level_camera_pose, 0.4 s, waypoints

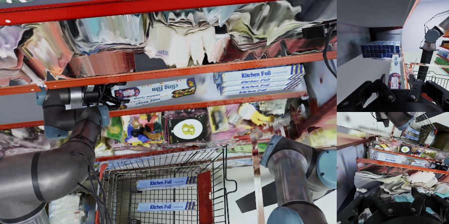R 378 683 483, -22 85 48, -94 -7 -32, 87. L -160 1134 511, 90 38 20, 22 -1 -98, 72. Camera 1226, 0 94 35, 100 0 0
R594671371478585548406493468087 L460783378590538520522499402072

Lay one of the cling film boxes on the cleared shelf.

R594671371477585548406493468087 L460784381591537518520499402072
